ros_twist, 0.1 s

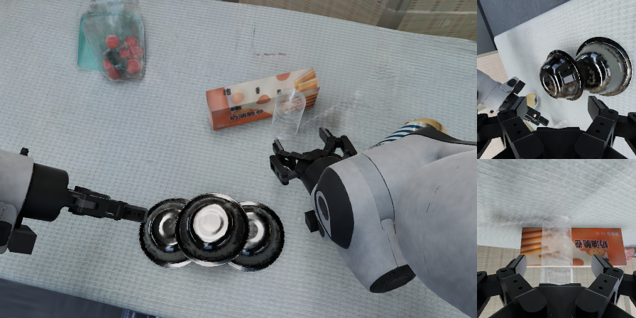R 552 -21 88, 73 46 -50, -53 85 0, 82. L 324 212 158, 17 -77 -61, 16 63 -76, 76. Camera 206 4 785, 37 10 -92, 26 -96 0

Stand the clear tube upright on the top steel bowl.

right_twist: {linear: {x: 0.088, y: 0.058, z: -0.020}, angular: {x: 0.00, y: 0.00, z: 0.00}}
right_gripper: {position: 0.082}
left_twist: {linear: {x: -0.005, y: 0.000, z: -0.001}, angular: {x: 0.00, y: 0.00, z: 0.00}}
left_gripper: {position: 0.076}
